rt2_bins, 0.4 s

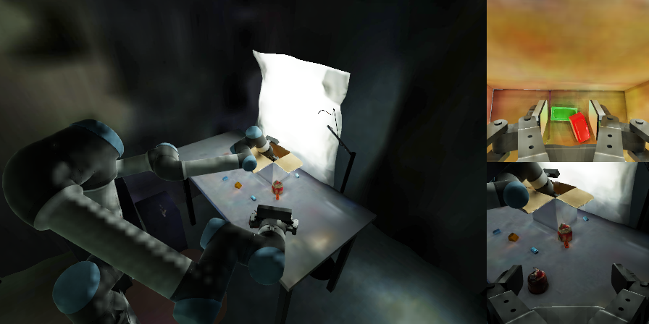R 575 -433 292, 68 61 -41, 67 -74 0, 85. L 1016 21 70, 53 -10 -84, -1 -99 12, 41. Camera 176 -805 873, 49 67 -57, 81 -59 0

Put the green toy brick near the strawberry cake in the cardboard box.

0 128 128 128 128 128 128 0 128 128 128 128 128 128 132
